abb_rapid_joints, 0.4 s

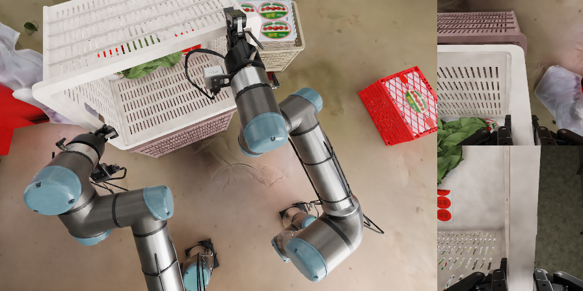R joints 105 -74 49 -147 -113 -268, 701 -83 814, 98 -15 -13, 13 1 99, 28. L joints 80 -89 68 -109 -82 -9, 639 357 607, 65 3 -76, -4 100 0, 27. Camera 354 81 1186, 19 -9 -98, -35 -94 2
T_ROB_R: MoveAbsJ [104.5,-74.1,49.4,-147.5,-113.1,-268.2], vmax, fine, tool0;
T_ROB_R: g_MoveTo 27.8;
T_ROB_L: MoveAbsJ [80.4,-88.9,67.8,-108.9,-82.5,-9.0], vmax, fine, tool0;
T_ROB_L: g_MoveTo 26.8;

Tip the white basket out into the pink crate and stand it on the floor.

T_ROB_R: MoveAbsJ [105.9,-72.2,52.8,-158.7,-114.5,-269.3], vmax, fine, tool0;
T_ROB_R: g_MoveTo 0.0;
T_ROB_L: MoveAbsJ [82.2,-87.5,72.4,-120.3,-82.6,-6.9], vmax, fine, tool0;
T_ROB_L: g_MoveTo 0.4;
